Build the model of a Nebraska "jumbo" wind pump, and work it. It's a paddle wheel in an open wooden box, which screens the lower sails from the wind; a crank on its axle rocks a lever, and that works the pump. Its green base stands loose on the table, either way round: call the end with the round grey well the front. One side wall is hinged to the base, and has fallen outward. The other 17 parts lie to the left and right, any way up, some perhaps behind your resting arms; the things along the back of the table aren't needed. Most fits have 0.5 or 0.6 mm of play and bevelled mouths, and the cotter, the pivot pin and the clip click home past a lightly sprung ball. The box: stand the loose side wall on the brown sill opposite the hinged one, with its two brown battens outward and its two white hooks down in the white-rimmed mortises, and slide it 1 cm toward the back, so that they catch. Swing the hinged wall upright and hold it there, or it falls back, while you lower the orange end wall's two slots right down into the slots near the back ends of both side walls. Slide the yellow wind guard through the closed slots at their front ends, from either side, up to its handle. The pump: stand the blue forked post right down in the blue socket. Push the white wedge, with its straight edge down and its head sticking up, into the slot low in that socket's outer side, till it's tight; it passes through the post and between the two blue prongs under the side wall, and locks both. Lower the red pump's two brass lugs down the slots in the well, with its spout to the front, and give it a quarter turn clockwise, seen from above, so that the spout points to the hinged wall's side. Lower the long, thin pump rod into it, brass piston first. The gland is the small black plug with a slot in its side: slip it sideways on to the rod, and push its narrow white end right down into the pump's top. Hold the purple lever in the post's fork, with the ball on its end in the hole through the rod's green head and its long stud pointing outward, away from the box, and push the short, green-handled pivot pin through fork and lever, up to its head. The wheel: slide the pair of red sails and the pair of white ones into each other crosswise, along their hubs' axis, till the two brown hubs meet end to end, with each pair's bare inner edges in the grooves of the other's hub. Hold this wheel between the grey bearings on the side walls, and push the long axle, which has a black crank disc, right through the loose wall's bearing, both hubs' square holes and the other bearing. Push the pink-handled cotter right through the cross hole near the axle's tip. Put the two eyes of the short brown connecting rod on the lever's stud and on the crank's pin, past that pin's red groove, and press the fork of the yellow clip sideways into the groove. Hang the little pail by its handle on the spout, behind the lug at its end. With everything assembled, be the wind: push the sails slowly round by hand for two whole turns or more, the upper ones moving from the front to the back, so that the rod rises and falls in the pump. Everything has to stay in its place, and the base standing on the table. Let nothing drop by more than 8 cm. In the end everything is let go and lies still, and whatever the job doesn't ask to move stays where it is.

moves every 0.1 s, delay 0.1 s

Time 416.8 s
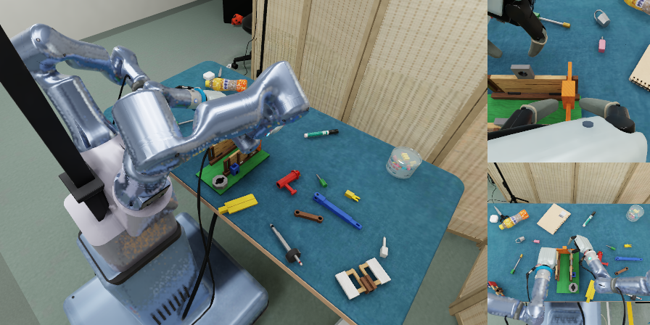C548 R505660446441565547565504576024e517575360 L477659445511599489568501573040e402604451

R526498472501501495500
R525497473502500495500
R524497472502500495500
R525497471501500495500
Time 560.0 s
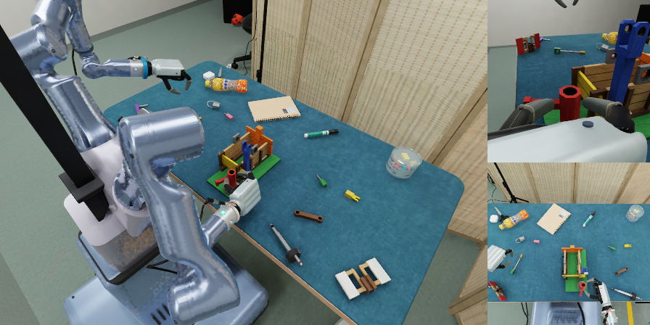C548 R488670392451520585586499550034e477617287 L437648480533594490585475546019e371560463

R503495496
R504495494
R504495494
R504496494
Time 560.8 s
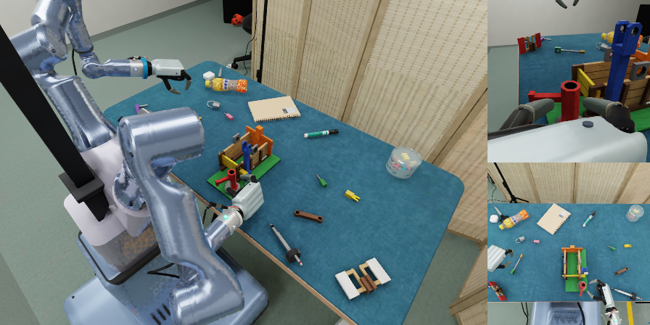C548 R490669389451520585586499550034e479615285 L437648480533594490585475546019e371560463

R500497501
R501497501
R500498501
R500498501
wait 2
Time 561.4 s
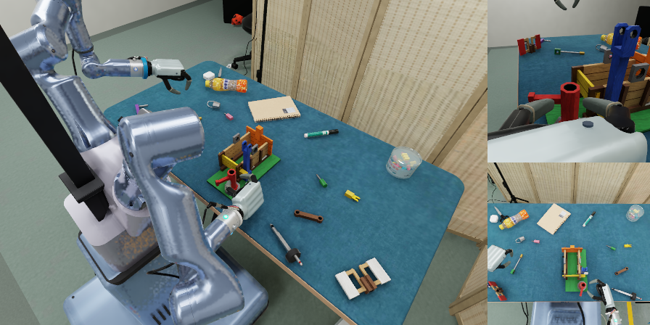C548 R490669389451519585586499550034e479614284 L437648480533594490585475546019e371560463

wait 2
R514496497497498494500
R529492494494497487500
R537490492493496483500
R535491492493495484500
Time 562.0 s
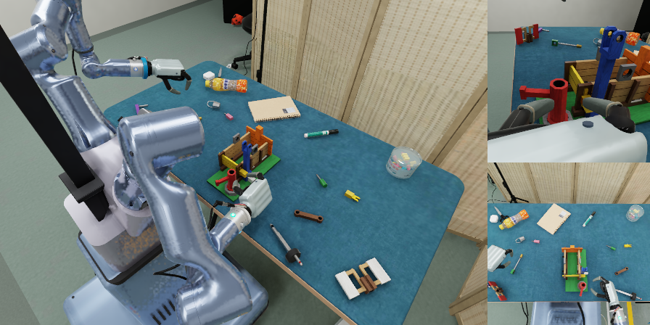C548 R499666387452531582584489553034e484611283 L437648480533594490585475546019e371560463

R535491492492495484500
R535491492492496484500
R535491493493496484500
R535491493493495484500
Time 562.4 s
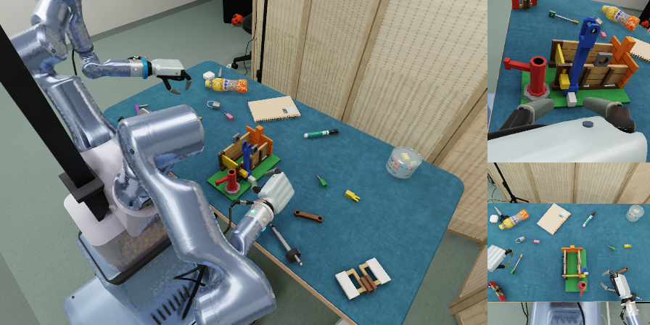C548 R513662384457550575577477560034e492603281 L437648480533594490585475546019e371560463

R535491492492495483500
R536492491492495483500
R536492492493495484500
R536491492492495483500
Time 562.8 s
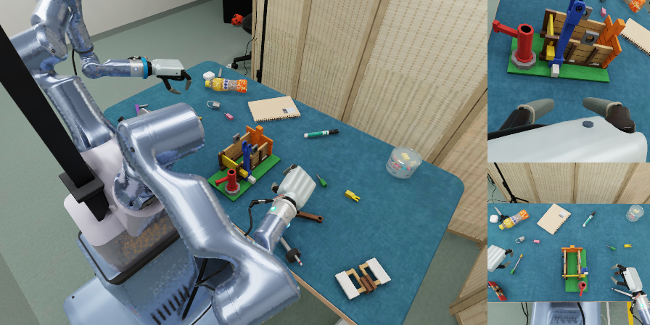C548 R526658381465566567566466567034e498596281 L437648480533594490585475546019e371560463

R533491493493496484500
R528492494494497487500
R522494495495497490500
R513496498497498494500
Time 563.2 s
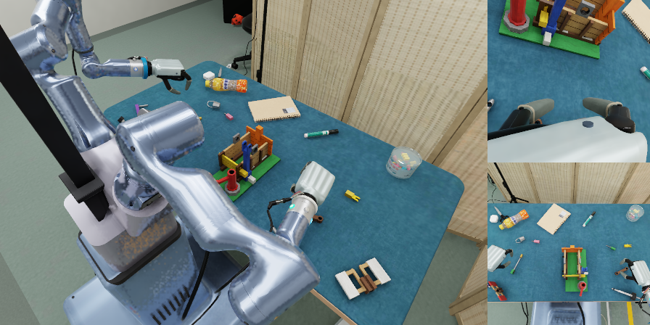C548 R537655379475576560556461573034e503591282 L437648480533594490585475546020e371560463

R511498498498498495500
R512498498498498494500
R513497498497499494500
R510497499498499496500
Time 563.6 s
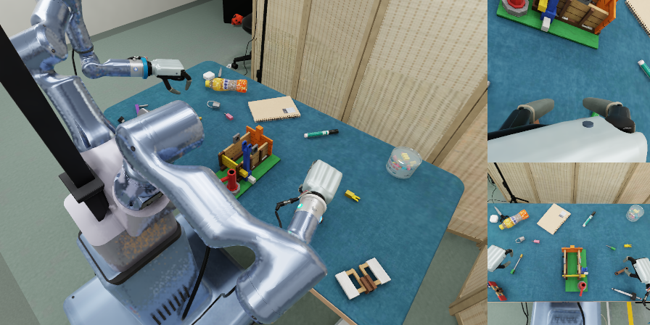C548 R542654378480580557551459575034e505589283 L437648480533594490585475546020e371560463

R508498498498499497500
R508498498498499496500
R508498499498499496500
R509497499498499496500
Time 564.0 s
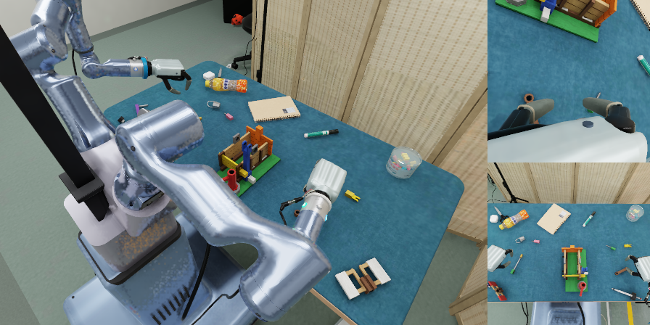C548 R545653377483582555549459577034e506587283 L437648480533594490585475546020e371560463

R506498499499499497500
R504499499
hold
hold
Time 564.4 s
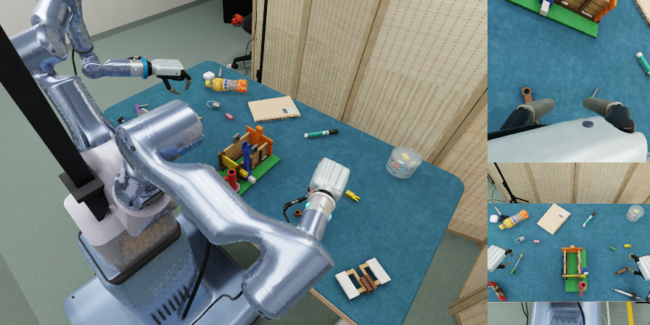C548 R546652377484582555547458577034e505588283 L437648480533594490585475546020e371560463

hold
Re490508493
Re479517488
R501502498e473522487
R502502498e471524489
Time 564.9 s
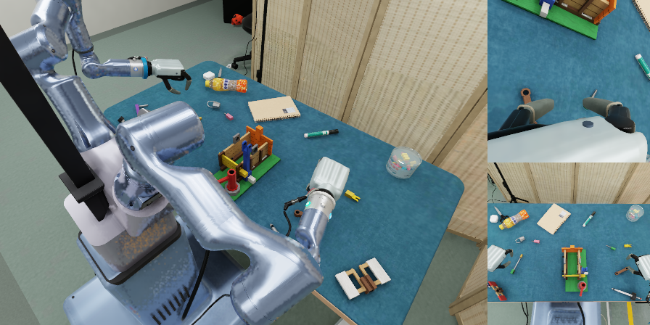C548 R545652378483582555546458578034e502591281 L437648480533594490585475546020e371560463

R504502497
R507502494499503500500
R507501494499503501500
R505501496
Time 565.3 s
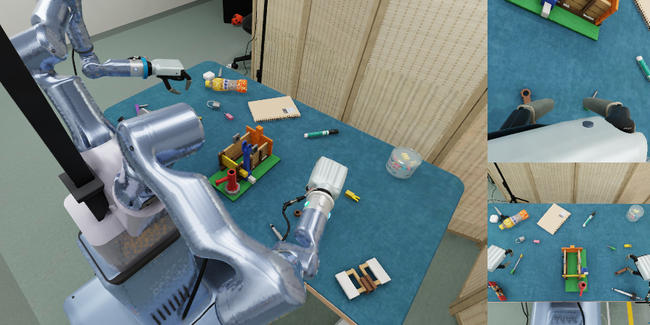C548 R545652377484583554546458578034e498595279 L437648480533594490585475546020e371560463

R502500499
hold
hold
hold
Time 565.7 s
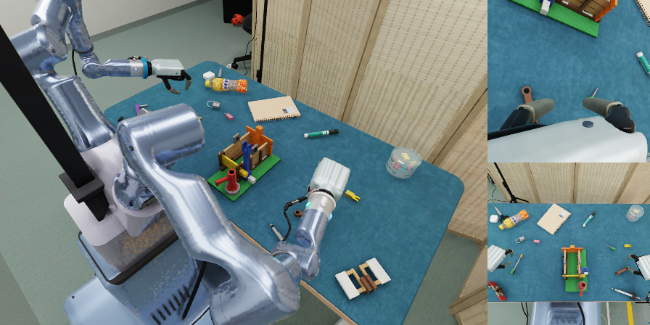C548 R546652377484583554547458578034e496595279 L437648480533594490585475546020e371560463

hold
hold
L509498488502503500500
L517496476505507500500
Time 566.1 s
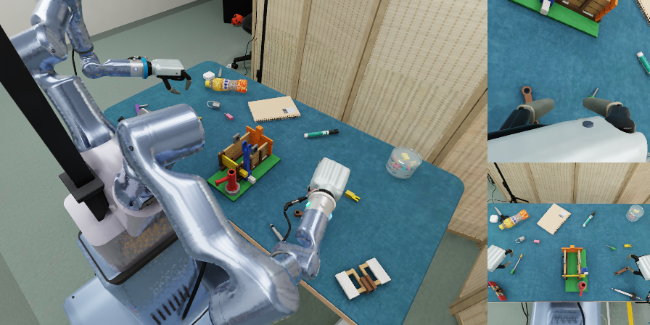C548 R546652377484583554547458578034e496596279 L438648478532594492587474543020e372560463

L524494468506509499500
L516496479504506499500
L516498478503506499506
L518500474506507500506
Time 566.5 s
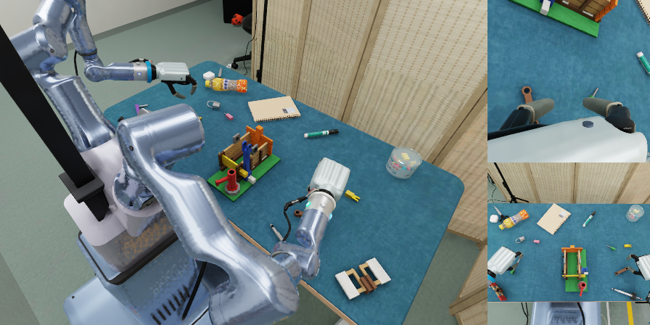C548 R546652377484583554547458578034e496596279 L444647470531595496590472533020e374562464

L524500466506509499505
L517500477503506499500
L516501478503506499505
L518502474506508500505
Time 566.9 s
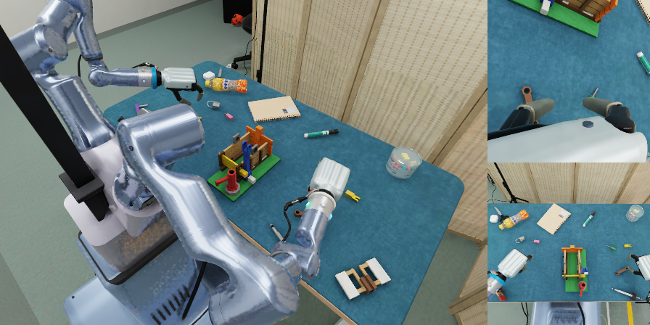C548 R546652377484583554547458578034e496596279 L452648459531595501593469519023e379566464

L522502466506510499500
L515501477504506499500
L514502476504507499505
L517502473507509500505
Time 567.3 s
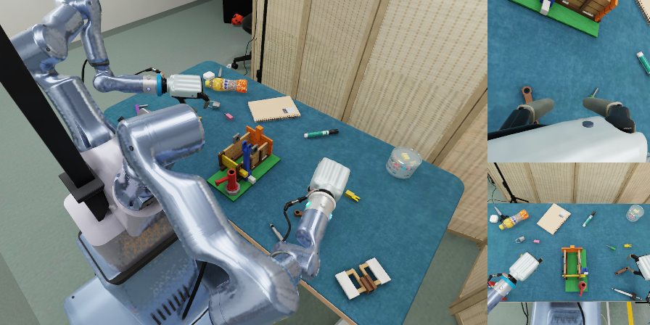C548 R546652377484583554547458578034e496596279 L457648451532595506594467509025e383570465

L521502466507510500505
L521503466507511499506
L519505465507511500505
L517505469507510500500
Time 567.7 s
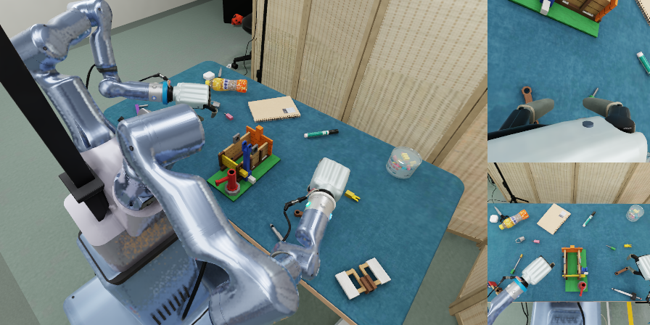C548 R546652377484583554547458578034e496596279 L465650438533593513594468490028e390574464

L517504468507511500506
L517505468509512500506
L514504473507510500500
L513506473508511500505
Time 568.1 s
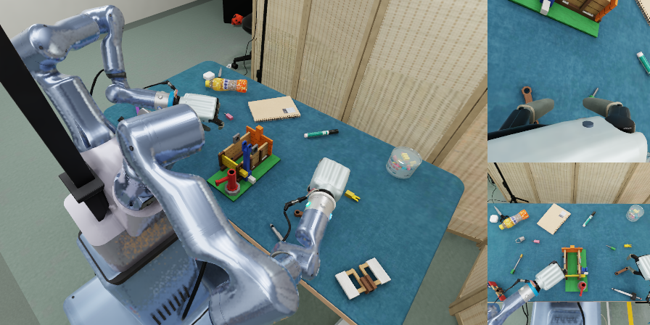C548 R546652377484583554547458578034e496596279 L471651426536592518591470473031e398578462

L515507470510513500505
L511505475507510500500
L510505476508510500505
L512508473511513500505
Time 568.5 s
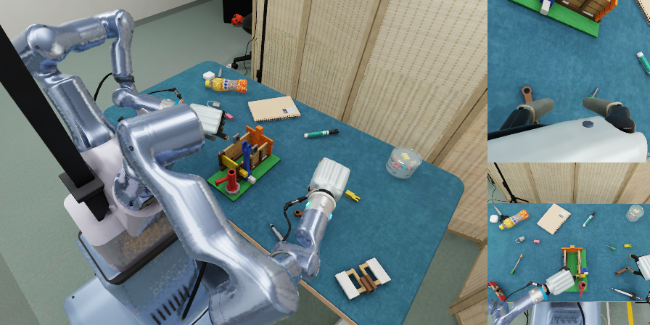C548 R546652377484583554547458578034e496596279 L476654418539589525586475456033e406579459

L512509466511516500506
L510509468512516500505
L508510471513515500500
L507510472512515500500
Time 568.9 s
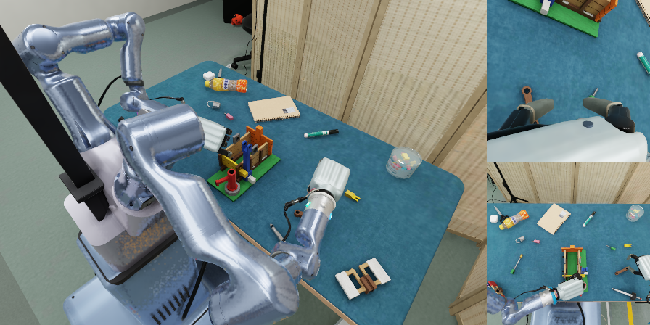C548 R546652377484583554547458578034e496596279 L480658405545584531574484435036e415579455

L504512474512516500500
L502513476513516500500
L500516480512514500500
L500517484509512500500
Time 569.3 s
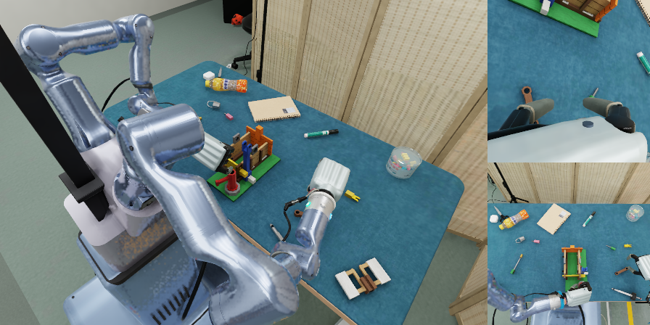C548 R546652377484583554547458578034e496596279 L481663396552578535559497419036e422579450

L499512491506507500500
L502509497502503500500
L505509502
L506509504
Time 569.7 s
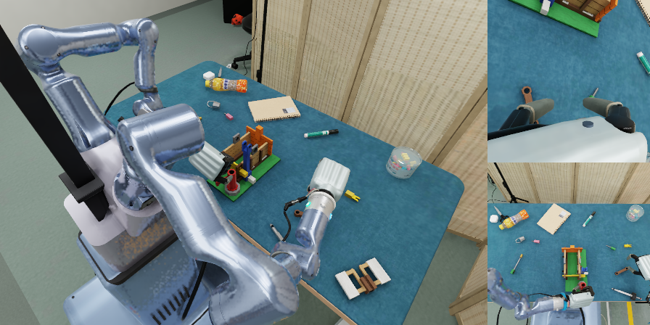C548 R546652377484583554547458578034e496596279 L483667395554576535554500416036e425581448

L504508503
L503507503
L503507502
L504507502
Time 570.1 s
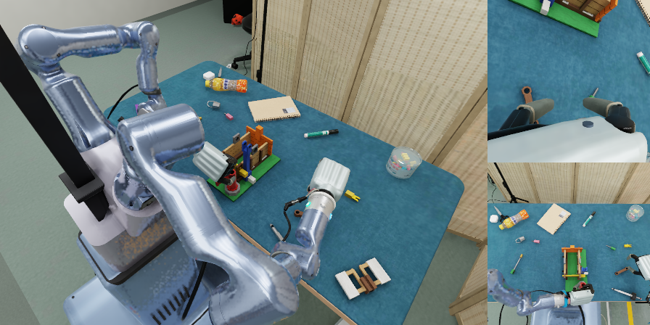C548 R546652377484583554547458578034e496596279 L484670396555576535554501416036e425582447

L503506502
L501504502
L500502500
hold
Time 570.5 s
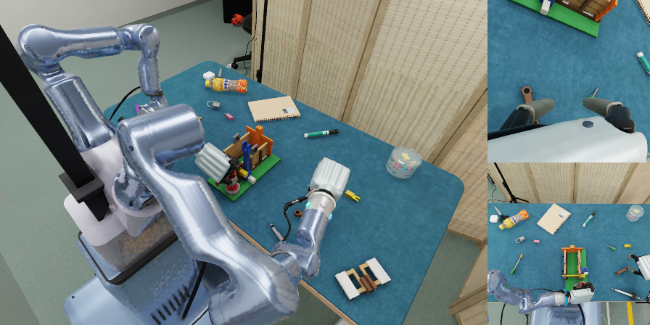C548 R546652377484583554547458578035e496596279 L485671396555576535553501415036e425583447

hold
hold
L500500500500500500462
L500500500500500500462
L500500500500500500480
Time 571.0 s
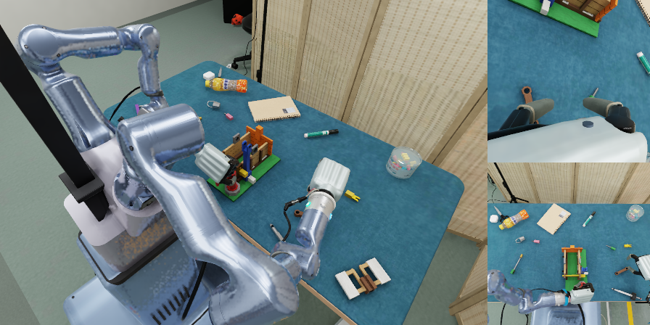C548 R546652377484583554547458578035e496596279 L485671396554576535553501415025e426582447

L500500500500500500480
L500500500500500500480
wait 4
L500501501500507500490
L500502501500514500490
L499501501502520499490
L499501500502521499490
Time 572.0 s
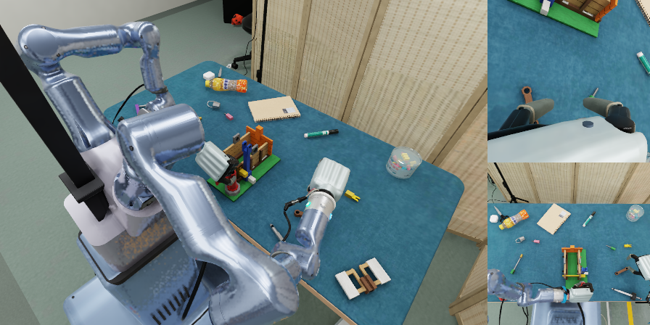C548 R546652377484583554547458578035e496596279 L485671397560577523537499407025e427581445

L499501501503521499490
L499501501502521499490
L500501501502521499490
L500501500502521499490
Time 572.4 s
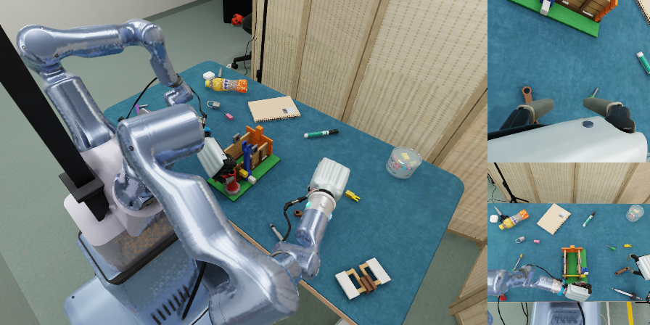C548 R546652377484583554547458578035e496596279 L485671397564577508513499401025e430582442

L500501500502521499490
L500501500501521498490
L500501501501513498490
L499501500501504498490
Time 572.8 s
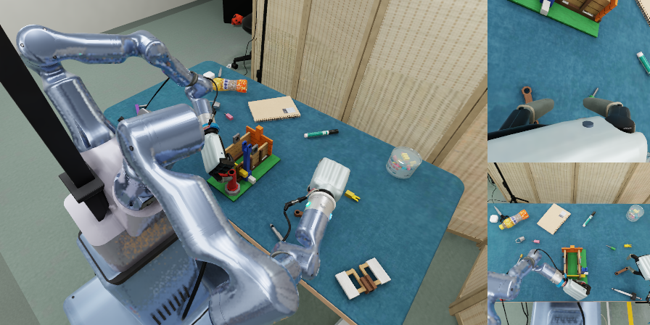C548 R546652377484583554547458578035e496596279 L485671397564576492487500401025e432588438

hold
hold
hold
hold
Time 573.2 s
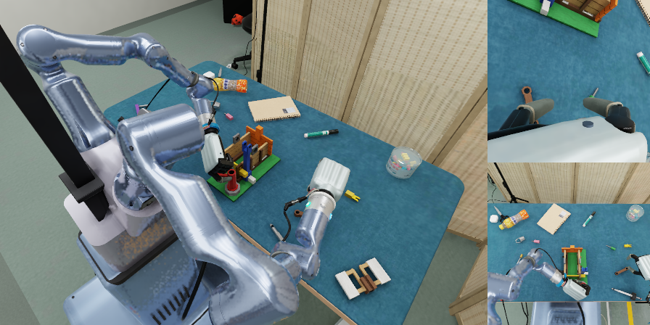C548 R546652377484583554547458578035e496596279 L485671397565576492488500401025e432589437

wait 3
L500501501500500501520
L500501501500500501520
L500501501500500500516
L499499499499500500505
hold
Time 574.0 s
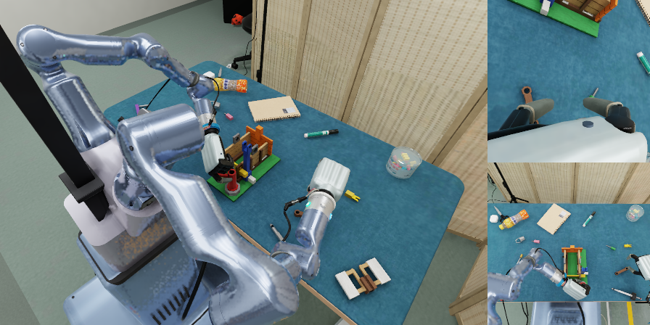C548 R546652377484583554547458578035e496596279 L485672397564576493488501401034e432589437

hold
hold
L496494500
L491488501
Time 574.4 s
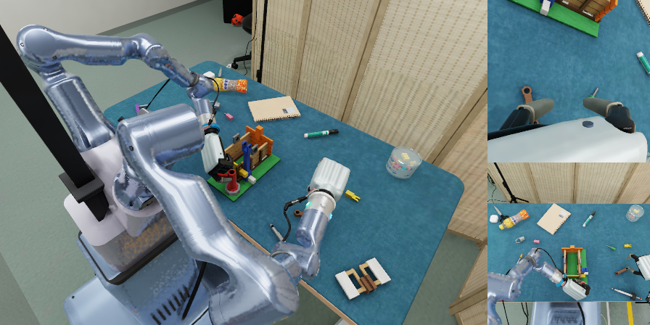C548 R546652377484583554547458578035e496596279 L484671397564576492488500401034e432587438

L490484502
L491484503
L495490502
L500496502
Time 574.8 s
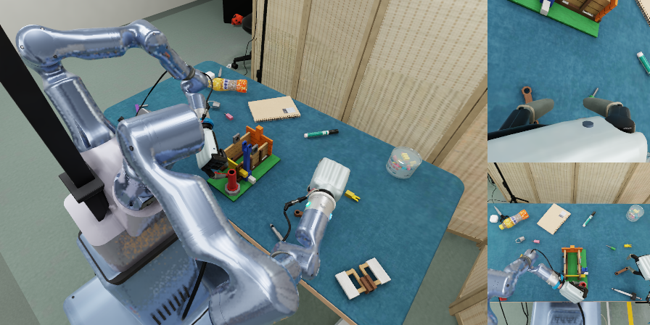C548 R546652377484583554547458578035e496596279 L480666397564576492488500401034e432581440

L501499501
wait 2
Re488511498
Re480519498
R502501498
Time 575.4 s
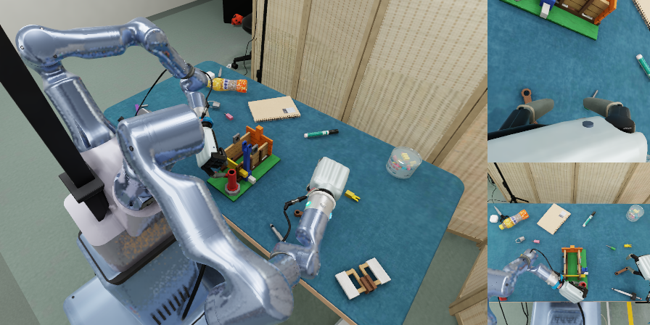C548 R545653378483583554546458578035e494598279 L480666398564576492488500401034e433580440

R502501498
R503499499
R503498499
R502500499
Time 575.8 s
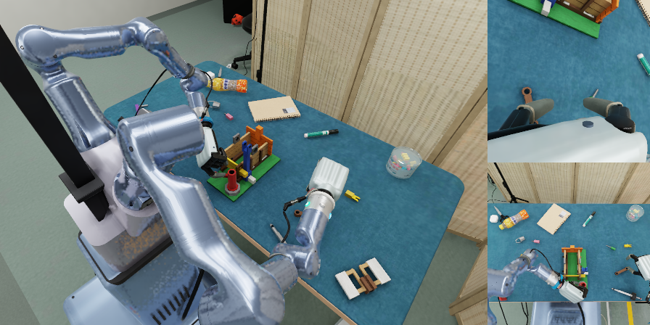C548 R546652377484583554547458578035e492600278 L480666398564576492488500401034e433580440

hold
hold
hold
hold
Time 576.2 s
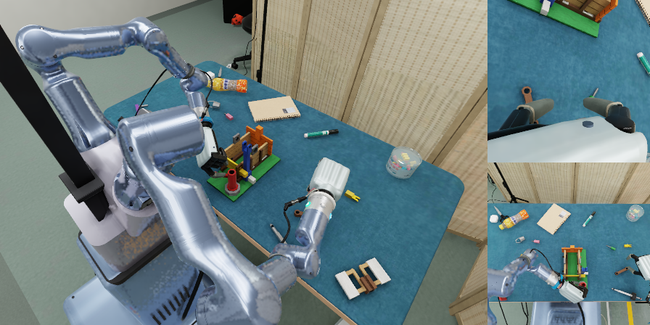C548 R546652377484583554547458578035e491600278 L480666398564576492488500401034e433580440

hold
L501500499500495501500
L501499499500489502500
L501498498499487503500
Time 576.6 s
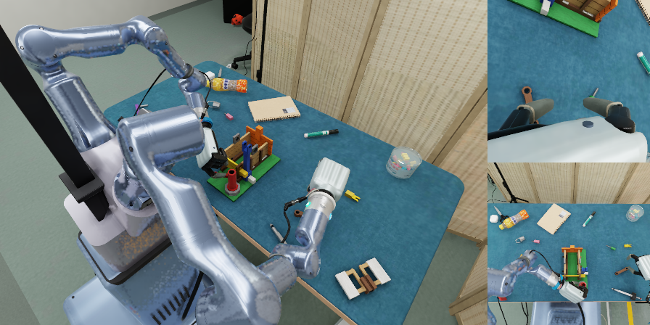C548 R546653377484583554547458578035e491600278 L480666397564577497495501400034e432578441

L502498499499487503500
L502498498499487503500
L501498498499486504500
L501497498499486504500
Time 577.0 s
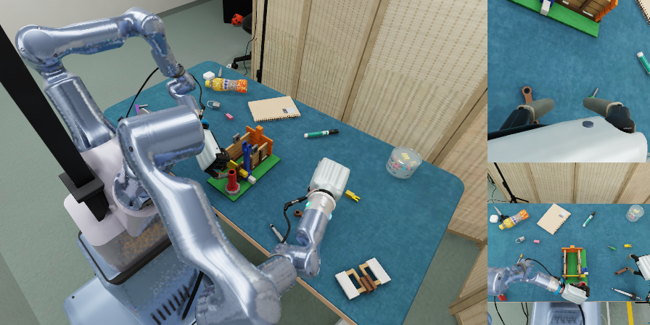C548 R546653377484583554547458578035e491600278 L481665397560579508514500401034e432572442

L501497498499486504500
L501498497498485504505
L501498497498484504505
L501499497498484504500
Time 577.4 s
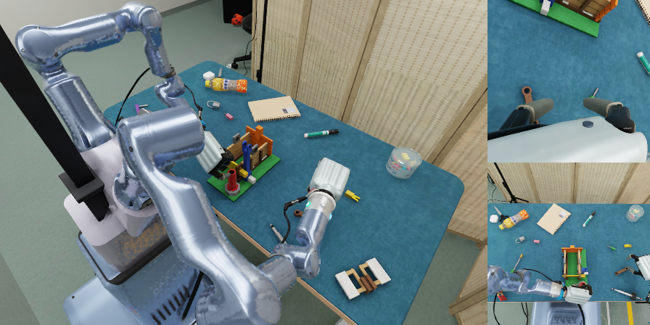C548 R546653377484583554547458578035e491600278 L481664396554582519534500406036e430569444

L500499497498484505500
L500499497498483505500
L500498497498482505500
L501504499497488504500
